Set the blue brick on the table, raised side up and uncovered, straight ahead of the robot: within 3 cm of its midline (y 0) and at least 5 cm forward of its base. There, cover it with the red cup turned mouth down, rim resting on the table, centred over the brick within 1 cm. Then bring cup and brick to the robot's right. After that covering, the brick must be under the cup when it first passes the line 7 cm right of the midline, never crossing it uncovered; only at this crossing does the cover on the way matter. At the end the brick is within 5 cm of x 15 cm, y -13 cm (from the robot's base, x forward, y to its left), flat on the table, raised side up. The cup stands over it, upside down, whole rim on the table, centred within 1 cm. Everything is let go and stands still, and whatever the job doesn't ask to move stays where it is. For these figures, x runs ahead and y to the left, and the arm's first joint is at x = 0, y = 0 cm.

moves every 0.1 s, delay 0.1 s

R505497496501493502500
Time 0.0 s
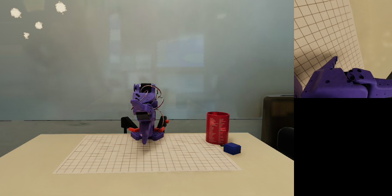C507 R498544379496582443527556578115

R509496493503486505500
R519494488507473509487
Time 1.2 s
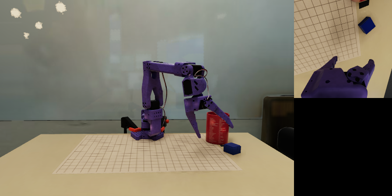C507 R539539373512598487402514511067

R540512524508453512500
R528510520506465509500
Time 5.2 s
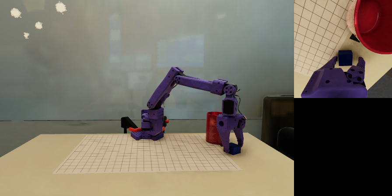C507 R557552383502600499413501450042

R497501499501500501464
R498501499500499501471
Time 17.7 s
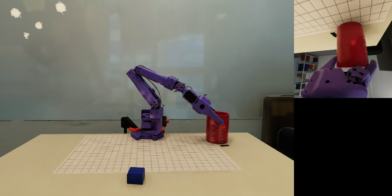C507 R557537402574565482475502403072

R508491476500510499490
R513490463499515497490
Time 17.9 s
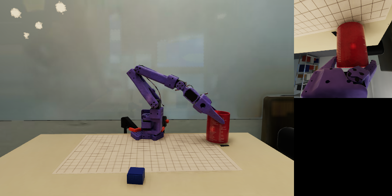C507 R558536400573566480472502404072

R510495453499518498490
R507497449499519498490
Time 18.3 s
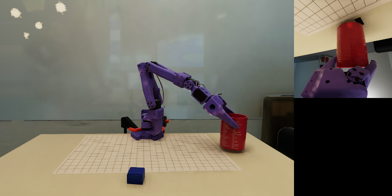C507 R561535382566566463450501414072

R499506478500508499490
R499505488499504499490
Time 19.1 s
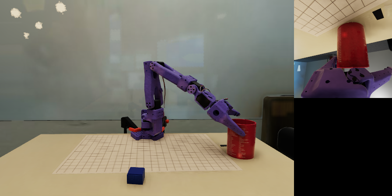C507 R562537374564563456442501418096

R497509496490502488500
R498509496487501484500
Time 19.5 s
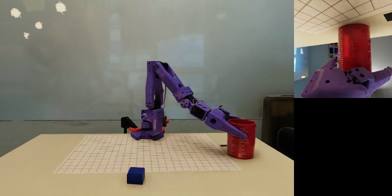C507 R562538372575539446441501419096

R500509498487501482500
R501508497486501481500
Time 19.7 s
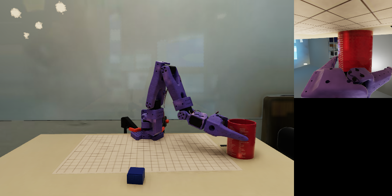C507 R562540372579523443441502419096

R500508498489501486500
R499507498492501490500
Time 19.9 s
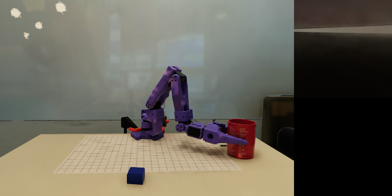C507 R562542372581508442442502419096

R500503500496500495500
R501502502500499500500
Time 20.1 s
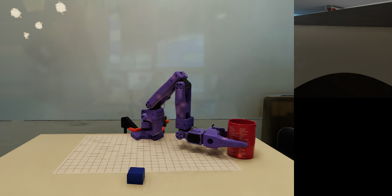C507 R562543372581500442442501419096

hold
hold
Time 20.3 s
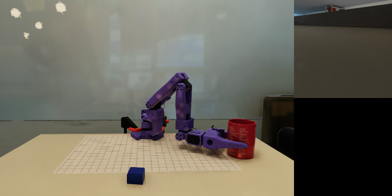C507 R562543372581500442442501419096

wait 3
R503499504500498499494
R506499508500496499494
R505499508500496500488
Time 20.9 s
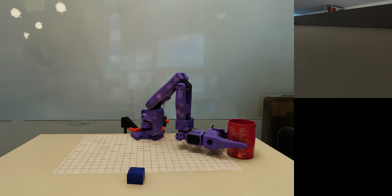C507 R562543372581500442442501419094

R505500509500496500491
R502500504500498500460
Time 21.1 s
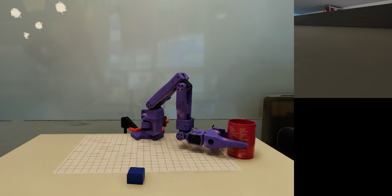C507 R563543374583500444444501417087

R500499499500500500460
R500500499500500500460
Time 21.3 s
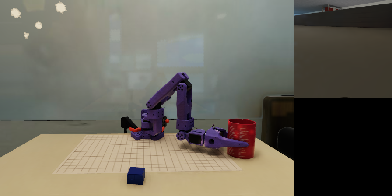C507 R564543374583500445445501417073

R500499500500500499460
R499495497500501500460
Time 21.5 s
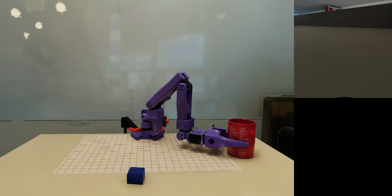C507 R564543374583500445445501417072

R496491495500502501460
R493480490505505496490
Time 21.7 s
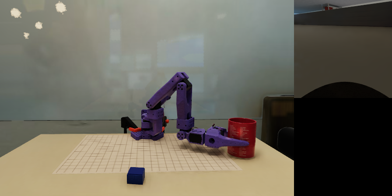C507 R564542374583499445445501417072

R490475485511507492490
R483474478522511481490
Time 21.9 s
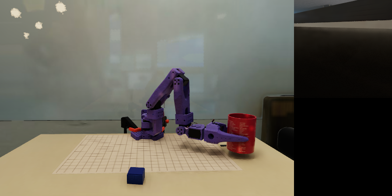C507 R563538372582500442442506419072

R477478473531514473490
R473483471533515468490
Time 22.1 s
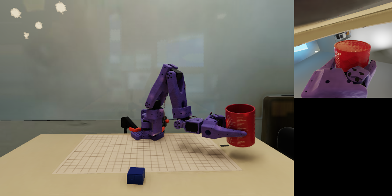C507 R559533367577500436439531427072

R471486473533515465490
R470492476533514463490
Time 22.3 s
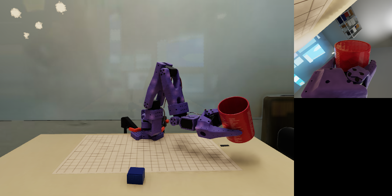C507 R553530361569499428444562445072

R470493477531514461490
R470496480529514460490
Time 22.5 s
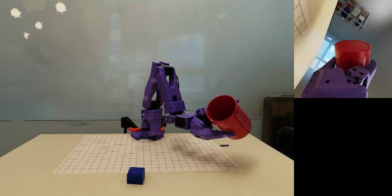C507 R547529356562500421461587469072

R469497481527514458490
R467499483525514457490
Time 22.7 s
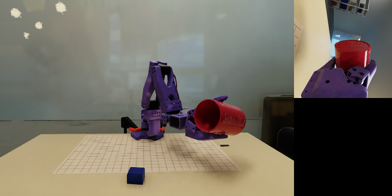C507 R541528352554500416487599492072

R466498484523514456490
R466499487520514455490
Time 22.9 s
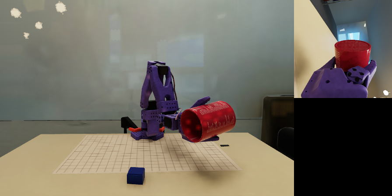C507 R534528349546500411520597511072

R466499488518514454490
R466500490516514453490
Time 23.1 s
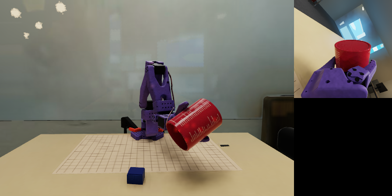C507 R527529346537501407552582522072

R466499492514514452490
R466500494510514457490
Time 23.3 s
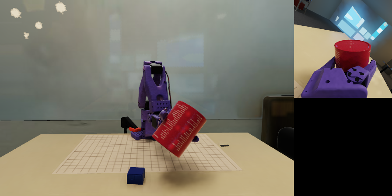C507 R520529344528501404579556524072

R465498495506514462490
R467501498504513472490
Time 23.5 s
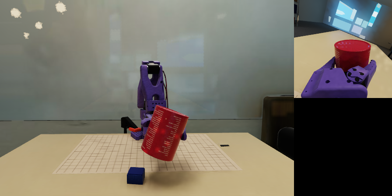C507 R513529343519500402594527518072

R468503500502513480490
R477504501501509488490
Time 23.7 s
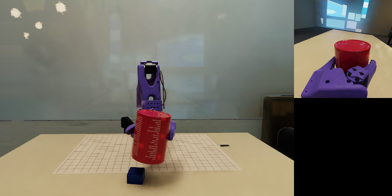C507 R506529342510501401599509510072

R484503501500506493490
R494501500500502497490
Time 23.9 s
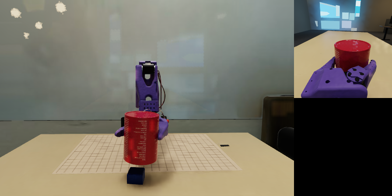C507 R502530342504500400600502504072

R500498499
R502498499
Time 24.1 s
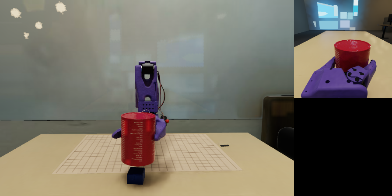C507 R501530342503501400600500503071

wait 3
R497500498499501499490
R494502497498502499490
R495509498
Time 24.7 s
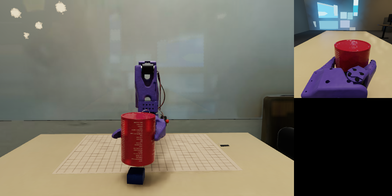C507 R501530342503501400600500503071

R495512498499502499490
R497514499
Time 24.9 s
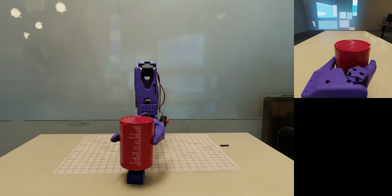C507 R500532342502501400600500502071

R498514499
R499515500
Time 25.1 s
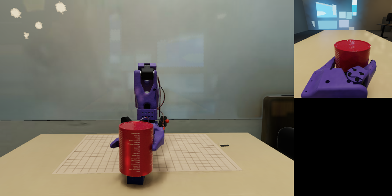C507 R500535342501501400600500501071

R499515500
R498511500
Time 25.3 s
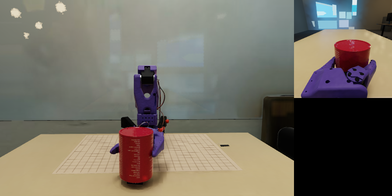C507 R500538342501501400600500501071

R498507500
R501503500500500500520
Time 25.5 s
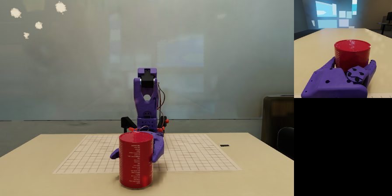C507 R500540342501501400600500501071

R502502500501499500520
R501502500501499500518
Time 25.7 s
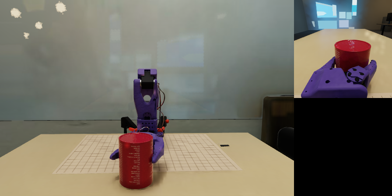C507 R500540342501500400600500501079

R500501500500500500505
R503501502507499500500
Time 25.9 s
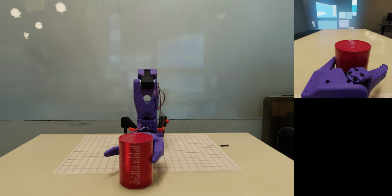C507 R500540342501500400600500501090

R506501503513498501500
R506498503513498502500
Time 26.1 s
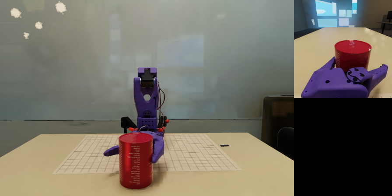C507 R500540342501505400600500501090

R505498502513498501500
R502498500506499500500
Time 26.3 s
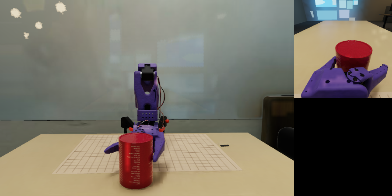C507 R501540342502515401600500502090

R499498499500501500500
hold
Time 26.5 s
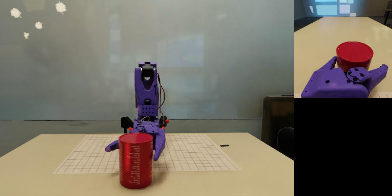C507 R501540342502518402600500502090

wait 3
R494501501500502500491
R489500500500504500491
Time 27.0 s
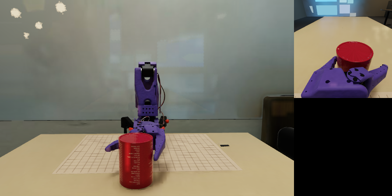C507 R501540342502518402600500502089

R495500500500502500460
R500501500500500500460
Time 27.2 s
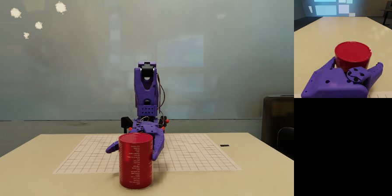C507 R500539342501518402600500501078

R501501500500500500460
R501501501501500500460
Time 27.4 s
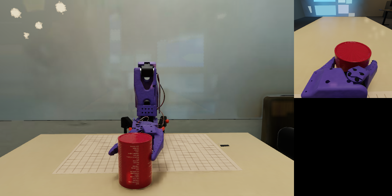C507 R500539342500518402600500500074

R496500503500502500460
R491499505499504500490
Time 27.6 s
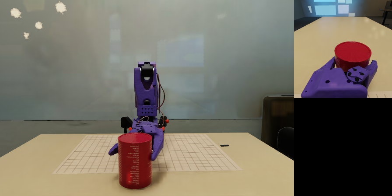C507 R500539342500518402600500500074

R484499511499507500490
R477500516500510500490
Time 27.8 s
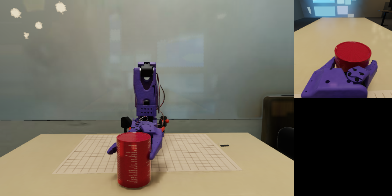C507 R498539343498517401600500498073

R471501520500513500490
R468501522501515500490
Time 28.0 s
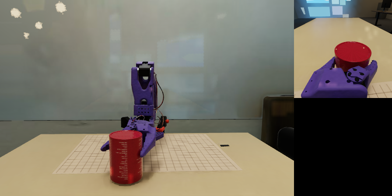C507 R493539346491517402600500490073

R466502524501517500490
R466503525501518500490
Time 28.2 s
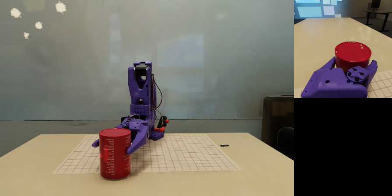C507 R486539351480517404598500479073

R467503524502518500490
R467505524503518499490
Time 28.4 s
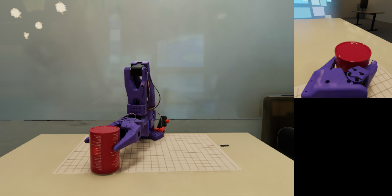C507 R479539356468516407594500467073

R469504523502518499490
R472504522502516499490
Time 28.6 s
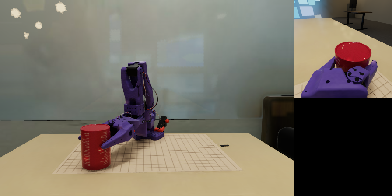C507 R472539360456516412589500455073

R477503519501514499490
R481503516501512499490
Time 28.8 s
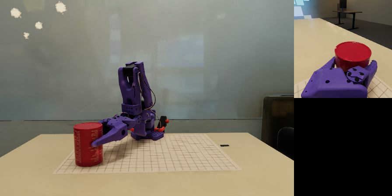C507 R466539364446516417584500446073

R487503510501508500490
R492503507501505499490
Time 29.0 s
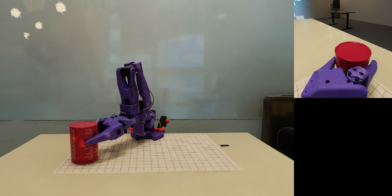C507 R463539366441516421580500440073

R501503501502500499490
R507503497502496499490
